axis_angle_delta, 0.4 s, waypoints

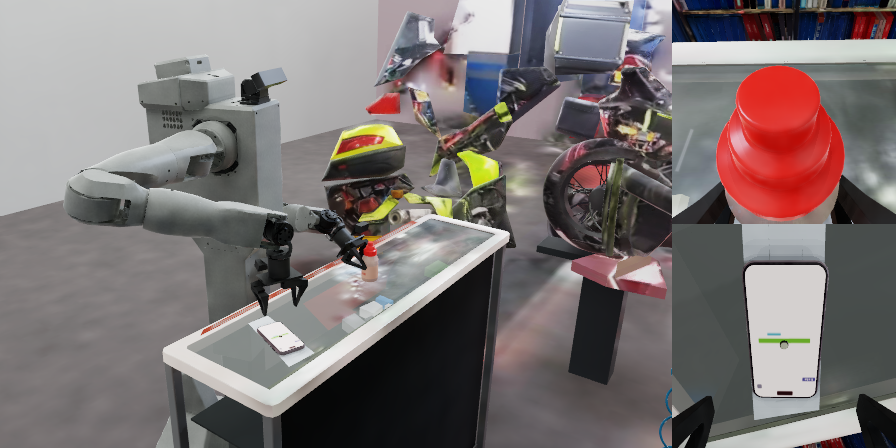R 358 -406 106, -1 -1 -100, 61 79 -1, 89. L 457 48 52, 81 -28 -51, -32 -95 1, 53. Camera 973 -1649 837, -33 88 -34, 94 35 0

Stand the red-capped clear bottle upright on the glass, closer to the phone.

right position: 0.0 0.0 0.0; rotation: -0.27 0.93 -0.26 0.1; gripper: 9.0
left position: 0.2 0.2 -0.1; rotation: 0.53 -0.35 0.77 0.4; gripper: 4.9
